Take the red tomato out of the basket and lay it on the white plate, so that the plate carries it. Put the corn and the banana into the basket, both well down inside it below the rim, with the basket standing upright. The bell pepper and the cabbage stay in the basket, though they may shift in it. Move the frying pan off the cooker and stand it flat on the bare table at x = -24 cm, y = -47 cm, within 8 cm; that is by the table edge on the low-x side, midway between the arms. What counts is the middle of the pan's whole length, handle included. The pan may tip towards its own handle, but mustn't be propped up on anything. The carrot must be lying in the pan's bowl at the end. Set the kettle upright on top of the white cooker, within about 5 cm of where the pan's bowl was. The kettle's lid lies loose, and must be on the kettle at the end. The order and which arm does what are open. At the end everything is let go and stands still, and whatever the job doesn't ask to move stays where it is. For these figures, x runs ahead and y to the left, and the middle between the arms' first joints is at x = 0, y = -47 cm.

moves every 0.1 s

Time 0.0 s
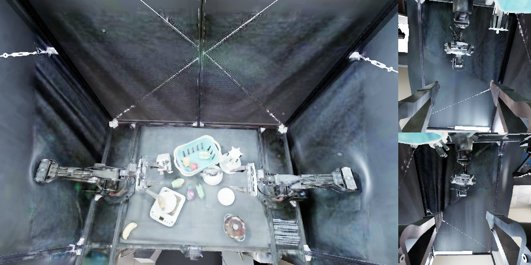C564 R541734302400498501499499400064 L464739306600500502498510599064

R499504496497498497500 L505502503502499504500
R498507492495497494500 L510503505504498508500
R497514487492496488500 L518505509508498513500
R496515483489495485500 L523506513509498517500
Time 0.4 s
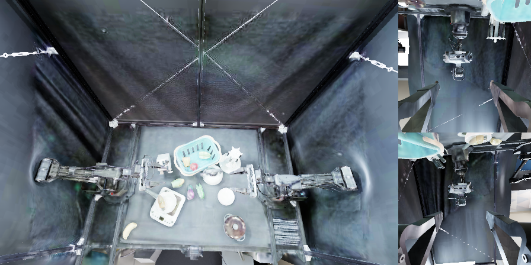C564 R541739300400509498501491400064 L467742307599513503497503600064

R498517482485496480500 L528509517511498522500
R500522483483499476500 L531510518513500525500
R504523490483504474500 L530512518513503527500
R508522496486508474500 L528513517511505528500
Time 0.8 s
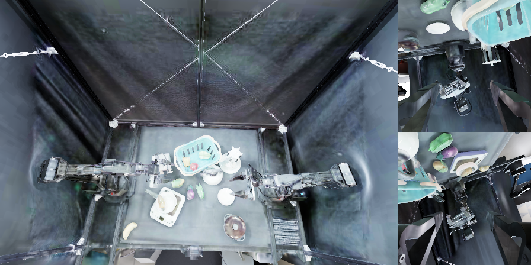C564 R542749295408538494493467406064 L477749312589544505502484599064

R511515506491514476500 L526512515507508527500
R513512512493518477500 L523514513506511527500
R515504520495522481500 L520512511503514526500
R516500524496525484500 L518510510502515525500
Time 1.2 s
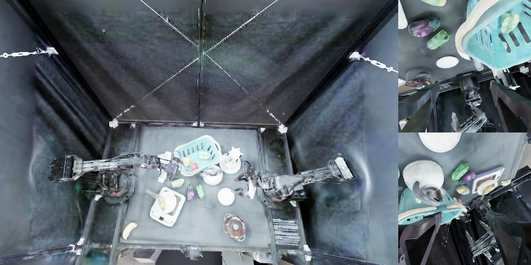C564 R548756300422562508460461417064 L484757316568573497525480595064

R517492529498528489500 L516507509500518523500
R517488530499529491500 L514506508498520522500
R518482531500530495500 L510504507495522520500
R519480532501531498500 L509502507493523518500
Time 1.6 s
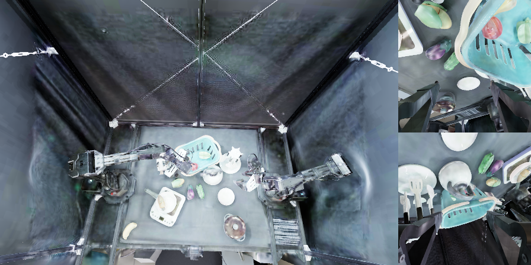C564 R555754311437571532428463441064 L488762318540589480555494584064

R519475531503531501500 L506499506491524515500
R519471530504531503500 L505496507489525513500
R518470526504529505500 L503494507488523510500
R517470525504527507500 L501493508488521508500
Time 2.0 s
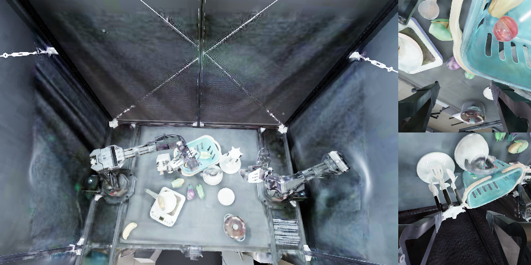C564 R563747322452569554413460472064 L489765320513591460577516562064

R514473519504522507500 L500490507488518505500
R512475516504519507500 L499490506489516503500
R509479511504514506500 L498488506491512501500
R507482510504511505500 L499487505493509499500
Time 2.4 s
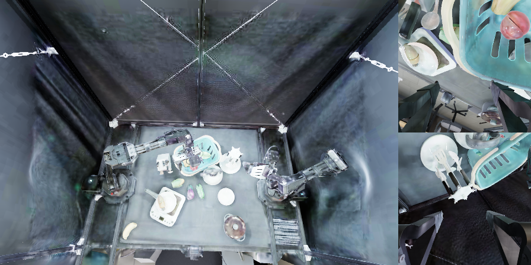C564 R568741327460564566412454491064 L488766322498586448585528544064

R503487506503506503500 L500487503496505498500
R500492503502503501500 L500487502498502497500
R499493501 L501488501499500497500
R498493500 L500487502500500497500
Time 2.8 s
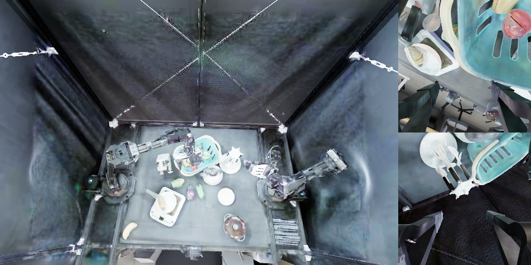C564 R569739328462563568412452495064 L488766322496584446586530541064

R498494500 L501487501500500496500
R498494501 L500488502500500497500
R497495500 L500488502500499497500
R497494500 L501487502500499496500
R497494501 L501488501500500496500
R498494501 L500487502500500496500
R498495500 L500488502500500497500
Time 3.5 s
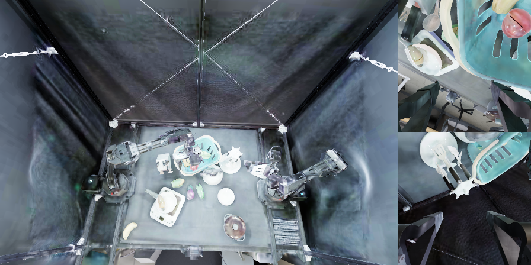C564 R569739328462563568412453495064 L488765322496584446586530540064

R498495500 L500488502500499497500
R497494501 L501488501500499497500
R497494500 L500487502500499497500
R497494501 L503493506500499497500
R498494501 L507498511500499497500
R498494501 L512507519500499496500
R498493501 L515514526500499497500
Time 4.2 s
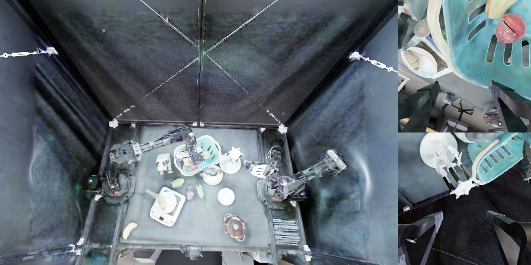C564 R569739328462563568412453495064 L491770326496584446586530540064

R497493500 L518522528500499497500
R498494501 L519527528500499496500
R498494501 L516532521500500496500
R498495501 L514533517501499496500
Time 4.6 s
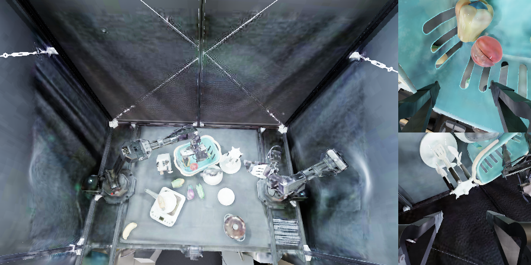C564 R569739328462563568412452495064 L496785334495584446586531540064

R498495500 L510531509501499496500
R498495501 L508527504500499496500
R498494501 L504523499
R498494500 L501520496
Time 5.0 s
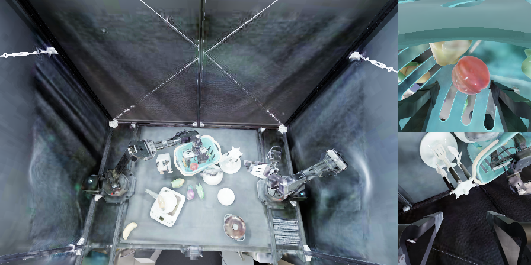C564 R569739328462563568412452495064 L498798335497584446587529540064

R498495500 L501511495
R498495501 L500507495
R498494501 L501500496
R498494500 L502498496
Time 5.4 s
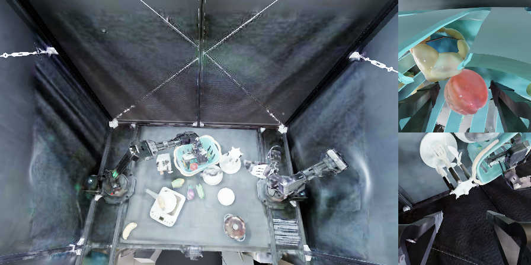C564 R569739328462563568412452495064 L497804334497584446586529541064

R498495501 L503494495500500498460
R498495501 L502491495500500498460
R498495501 L503489497500500498460
R498494501 L502488496499500498460
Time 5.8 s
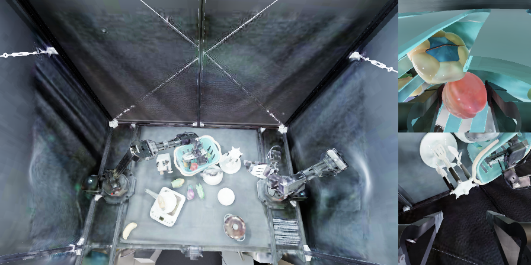C564 R569739328462563568412453495064 L498805334497584446586529541048

R498495500 L502489496499500498460
R498495501 L503489496500501498460
R498495501 L502482498
R498494501 L502473500
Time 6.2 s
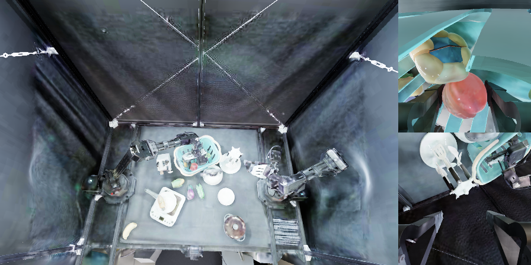C564 R569739328462563568412452495064 L497805334497584446586530541048

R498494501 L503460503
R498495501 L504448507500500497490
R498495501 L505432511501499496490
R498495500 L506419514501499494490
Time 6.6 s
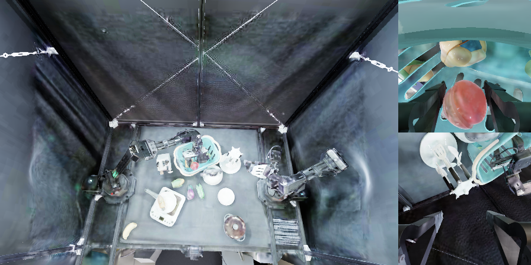C564 R569739328462563568412453495064 L498794335494583445586533539037

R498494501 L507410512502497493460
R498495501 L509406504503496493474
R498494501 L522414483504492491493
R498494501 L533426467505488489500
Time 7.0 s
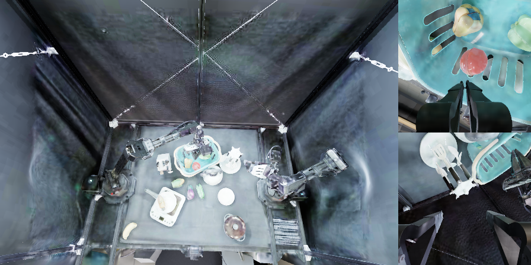C564 R569739328462563568412452495064 L502773336500585447582530549000

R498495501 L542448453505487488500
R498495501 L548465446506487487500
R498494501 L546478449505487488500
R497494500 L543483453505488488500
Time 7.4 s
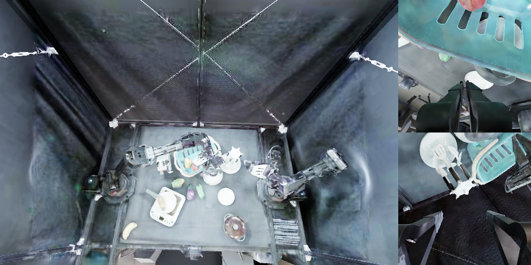C564 R569739328462563568412452495064 L518769319515588455574520564000

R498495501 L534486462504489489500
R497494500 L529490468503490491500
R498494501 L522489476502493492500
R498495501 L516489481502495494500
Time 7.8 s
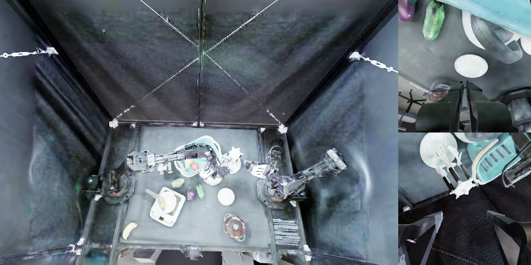C564 R569739328462563568412453495064 L528771309526588461568512572000

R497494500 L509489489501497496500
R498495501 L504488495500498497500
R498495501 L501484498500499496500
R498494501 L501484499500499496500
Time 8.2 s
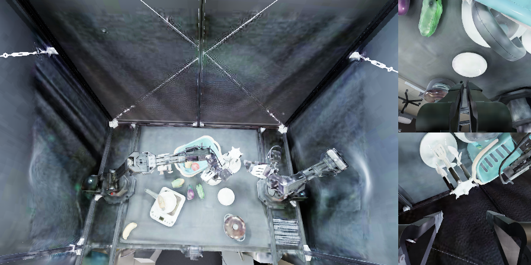C564 R569739328462563568412453495064 L530773308527589462567511574000

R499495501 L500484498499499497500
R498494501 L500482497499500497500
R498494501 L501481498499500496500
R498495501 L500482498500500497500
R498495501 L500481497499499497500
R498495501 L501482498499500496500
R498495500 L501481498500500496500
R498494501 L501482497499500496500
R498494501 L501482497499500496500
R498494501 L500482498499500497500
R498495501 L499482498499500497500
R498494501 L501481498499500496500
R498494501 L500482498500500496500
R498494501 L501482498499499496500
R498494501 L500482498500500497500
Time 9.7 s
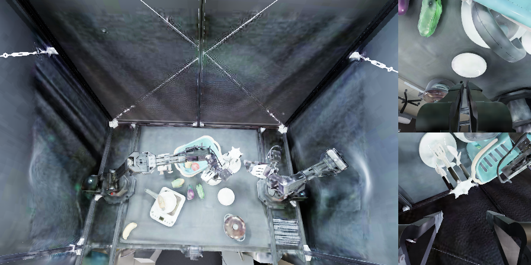C564 R569739328462563568412452495064 L530773308527589463566511574000

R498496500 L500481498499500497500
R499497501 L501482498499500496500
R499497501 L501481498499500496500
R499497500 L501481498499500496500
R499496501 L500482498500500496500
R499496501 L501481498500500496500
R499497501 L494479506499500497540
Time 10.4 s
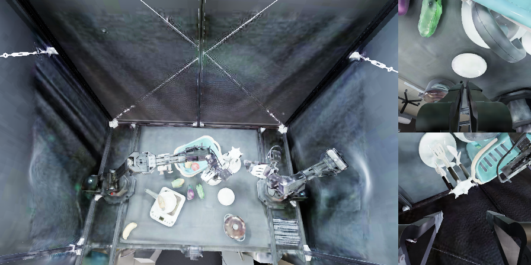C564 R569739328462563568412452495064 L530773308527589462567511574005

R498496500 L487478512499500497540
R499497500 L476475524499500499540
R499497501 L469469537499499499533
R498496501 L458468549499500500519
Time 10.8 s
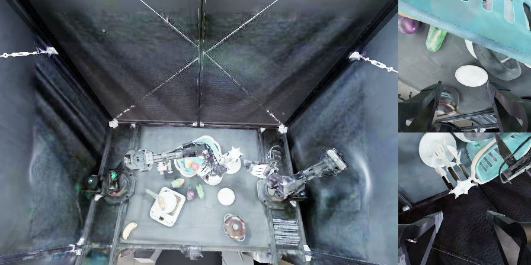C564 R569739328462563568412452495064 L521774315522589461567515572059

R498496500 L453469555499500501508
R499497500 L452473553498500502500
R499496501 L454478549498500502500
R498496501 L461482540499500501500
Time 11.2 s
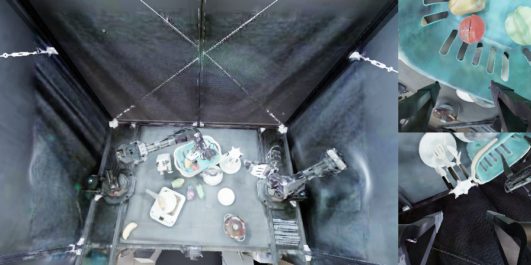C564 R569739328462563568412452495064 L506773334515590459567522571063

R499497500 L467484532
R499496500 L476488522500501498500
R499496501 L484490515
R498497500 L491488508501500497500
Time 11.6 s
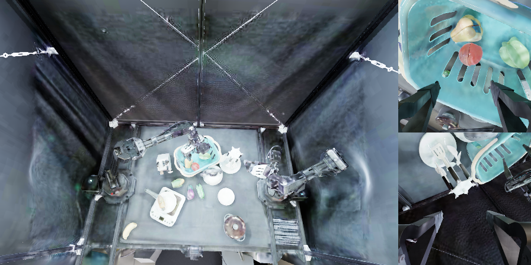C564 R569739328462563568412452495064 L498775341512590457567524570063

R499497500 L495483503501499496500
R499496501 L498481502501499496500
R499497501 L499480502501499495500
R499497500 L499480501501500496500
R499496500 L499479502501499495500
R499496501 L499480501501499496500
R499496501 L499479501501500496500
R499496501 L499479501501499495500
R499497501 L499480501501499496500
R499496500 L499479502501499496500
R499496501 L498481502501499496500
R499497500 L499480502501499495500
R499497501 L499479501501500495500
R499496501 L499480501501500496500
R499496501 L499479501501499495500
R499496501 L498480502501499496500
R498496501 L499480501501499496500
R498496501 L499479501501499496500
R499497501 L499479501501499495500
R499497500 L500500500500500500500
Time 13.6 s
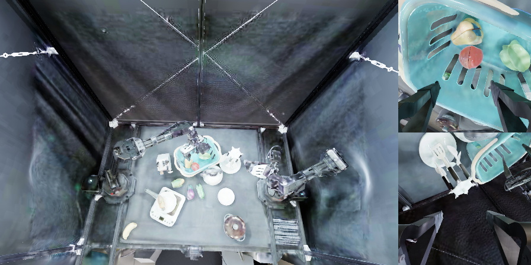C564 R569739328462563568412452495064 L498776341512590457567525570063

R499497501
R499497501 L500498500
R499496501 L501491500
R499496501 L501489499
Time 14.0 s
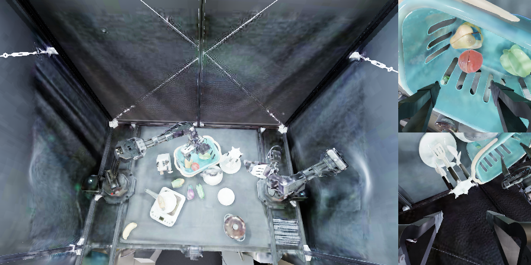C564 R569739328462563568412452495064 L498779342510590457566526570063

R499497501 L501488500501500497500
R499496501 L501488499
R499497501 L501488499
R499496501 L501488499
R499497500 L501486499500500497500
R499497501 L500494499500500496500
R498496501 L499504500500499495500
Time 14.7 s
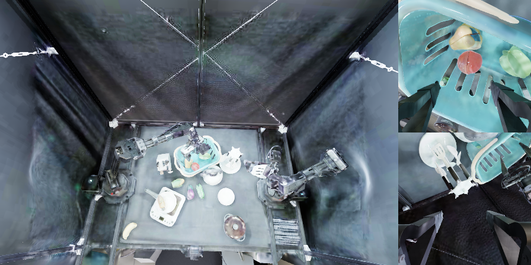C564 R569739328462563568412452495064 L497780342510590457566526570063

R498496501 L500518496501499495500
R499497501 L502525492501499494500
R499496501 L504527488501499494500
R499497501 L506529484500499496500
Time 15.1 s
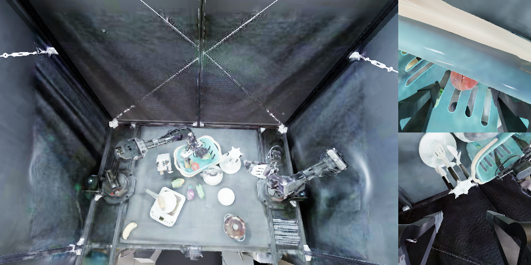C564 R569739328462563568412452495064 L497793340514590459566522571063

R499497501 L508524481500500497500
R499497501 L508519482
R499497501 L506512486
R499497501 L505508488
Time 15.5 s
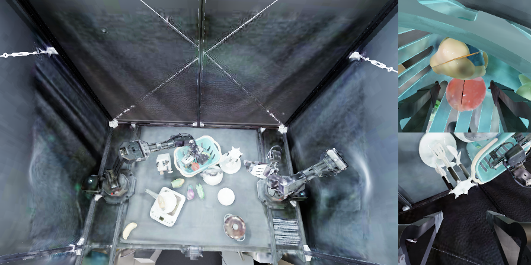C564 R569739328462563568412452495064 L499803335514590459567522571063

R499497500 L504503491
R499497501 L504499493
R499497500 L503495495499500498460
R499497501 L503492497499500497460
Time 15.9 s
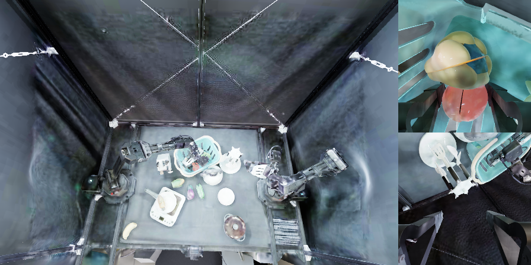C564 R569739328462563568412452495064 L500806334514590459567522571048

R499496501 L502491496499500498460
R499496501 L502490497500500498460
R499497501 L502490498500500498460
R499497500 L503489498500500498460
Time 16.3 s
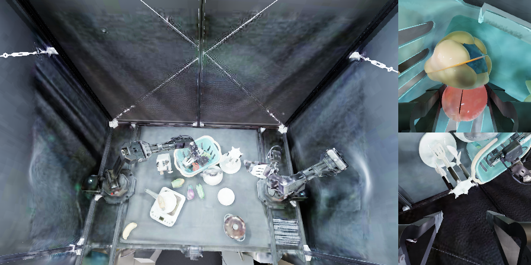C564 R569739328462563568412452495064 L500806334515590459567522571045

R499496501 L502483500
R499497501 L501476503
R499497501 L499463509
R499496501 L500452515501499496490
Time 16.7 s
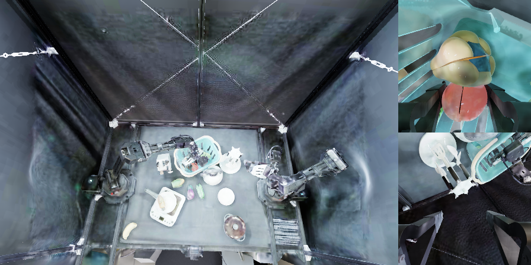C564 R569739328462563568412452495064 L498804334511590457567525570045

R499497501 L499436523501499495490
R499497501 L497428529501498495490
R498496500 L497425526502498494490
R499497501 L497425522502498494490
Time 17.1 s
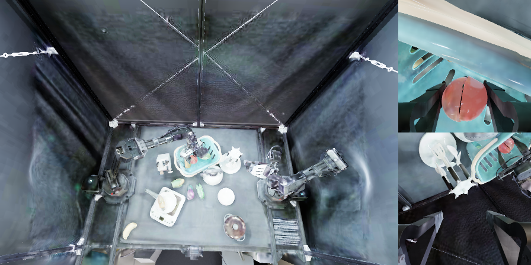C564 R569739328462563568412452495064 L496787341512589457567525570045

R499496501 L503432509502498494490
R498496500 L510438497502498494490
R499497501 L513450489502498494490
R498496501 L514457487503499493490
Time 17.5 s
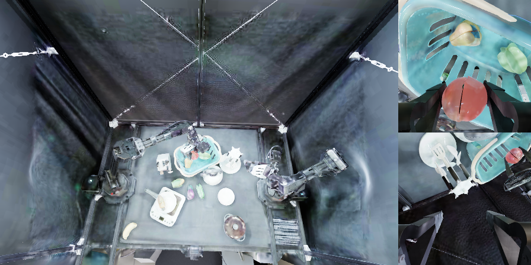C564 R569739328462563568412452495064 L498776342513590458565524572045

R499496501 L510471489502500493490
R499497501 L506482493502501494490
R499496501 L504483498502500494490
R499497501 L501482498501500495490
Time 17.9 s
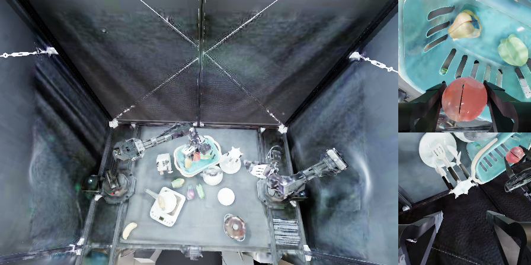C564 R569739328462563568412452495064 L500775340515590459565522572045

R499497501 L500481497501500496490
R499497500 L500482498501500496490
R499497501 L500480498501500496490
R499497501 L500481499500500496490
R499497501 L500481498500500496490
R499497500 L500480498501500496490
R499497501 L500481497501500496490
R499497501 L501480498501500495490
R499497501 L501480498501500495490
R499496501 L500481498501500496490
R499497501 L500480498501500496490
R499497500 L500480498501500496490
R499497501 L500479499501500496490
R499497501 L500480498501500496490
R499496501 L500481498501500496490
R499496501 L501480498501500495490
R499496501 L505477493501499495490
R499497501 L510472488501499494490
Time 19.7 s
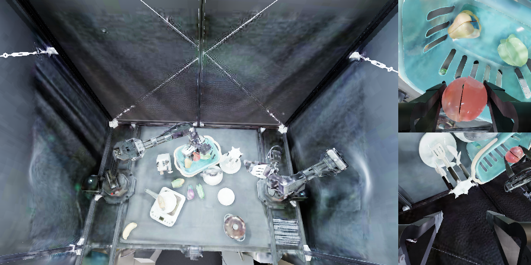C564 R569739328462563568412452495064 L501775340515590459565522573045

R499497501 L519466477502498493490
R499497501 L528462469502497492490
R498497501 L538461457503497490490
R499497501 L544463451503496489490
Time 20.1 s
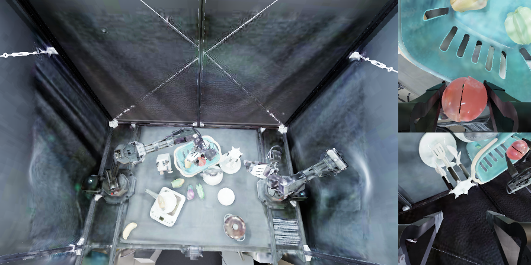C564 R569739328462563568412452495064 L510770329521590462562518576045

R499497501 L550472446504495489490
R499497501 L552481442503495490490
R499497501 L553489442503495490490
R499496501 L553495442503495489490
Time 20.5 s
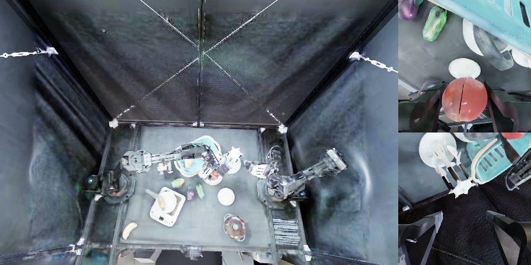C564 R569739328462563568412452495064 L528770310529590468558510581045

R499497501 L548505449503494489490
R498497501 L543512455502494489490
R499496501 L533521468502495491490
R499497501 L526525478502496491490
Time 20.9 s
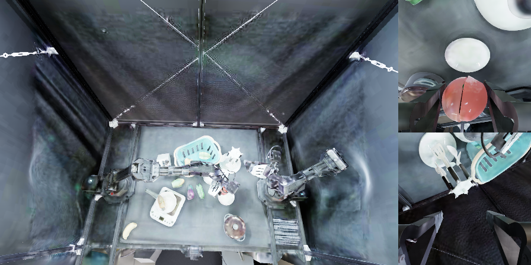C564 R569739328462563568412452495064 L541783294537589473554503584045

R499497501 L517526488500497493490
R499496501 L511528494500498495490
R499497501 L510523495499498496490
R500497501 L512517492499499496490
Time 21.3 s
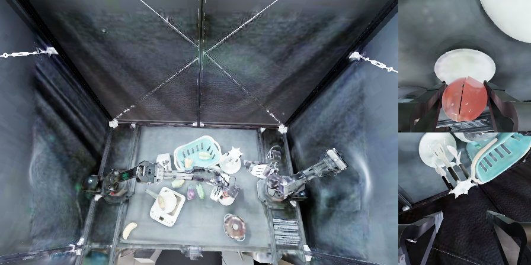C564 R569739328462563568412452495064 L544798293540588475551501586045

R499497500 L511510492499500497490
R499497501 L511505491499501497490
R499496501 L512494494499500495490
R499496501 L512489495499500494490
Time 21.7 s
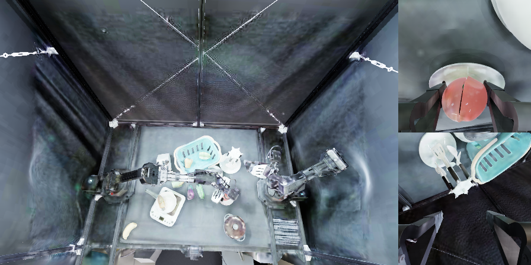C564 R569739328462563568412452495064 L546805291540588475551501586045

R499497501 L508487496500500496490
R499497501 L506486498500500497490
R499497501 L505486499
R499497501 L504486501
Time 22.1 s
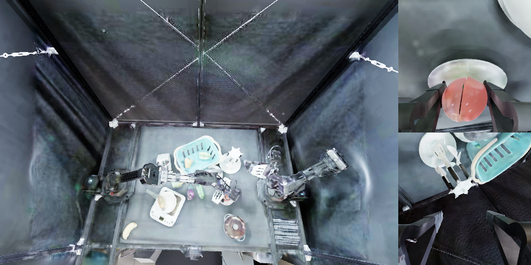C564 R569739328462563568412452495064 L547806290541588475552501586045

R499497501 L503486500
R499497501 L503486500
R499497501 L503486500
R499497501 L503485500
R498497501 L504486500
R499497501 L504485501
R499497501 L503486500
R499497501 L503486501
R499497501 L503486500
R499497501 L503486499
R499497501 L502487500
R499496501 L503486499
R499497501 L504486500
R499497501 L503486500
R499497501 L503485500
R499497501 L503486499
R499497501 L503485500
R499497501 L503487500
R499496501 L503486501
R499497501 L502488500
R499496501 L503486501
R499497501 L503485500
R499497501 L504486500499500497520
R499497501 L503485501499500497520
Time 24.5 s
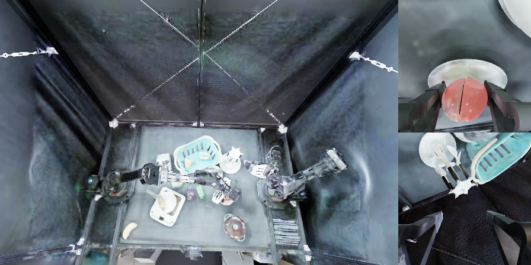C564 R569739328462563568412452495064 L548805290541587474552501586053

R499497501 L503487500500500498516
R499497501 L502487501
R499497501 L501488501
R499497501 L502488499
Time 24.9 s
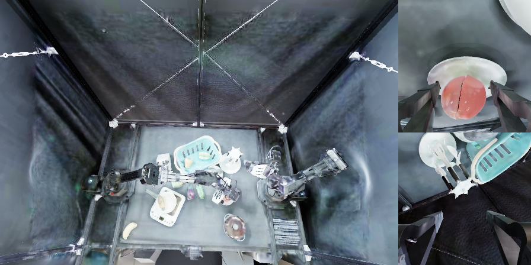C564 R569739328462563568412452495064 L548805290541587474552501586063

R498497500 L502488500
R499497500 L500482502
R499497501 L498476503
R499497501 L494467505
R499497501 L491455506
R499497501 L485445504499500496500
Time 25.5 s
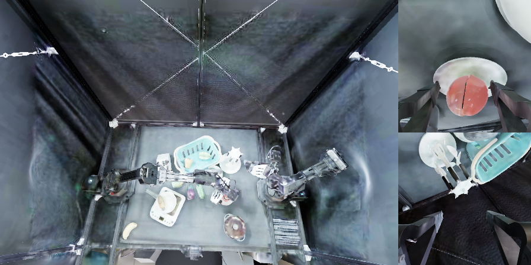C564 R569739328462563568412452495064 L544802290538589474553502585063

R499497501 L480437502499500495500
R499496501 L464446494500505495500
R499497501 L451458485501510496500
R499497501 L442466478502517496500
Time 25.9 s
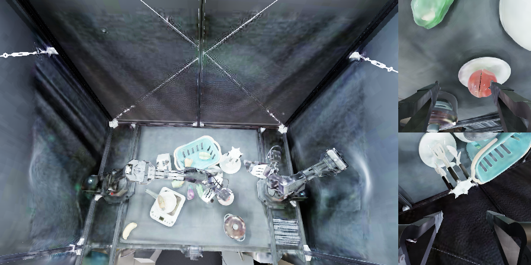C564 R569739328462563568412452495064 L530792289536589472560500580063

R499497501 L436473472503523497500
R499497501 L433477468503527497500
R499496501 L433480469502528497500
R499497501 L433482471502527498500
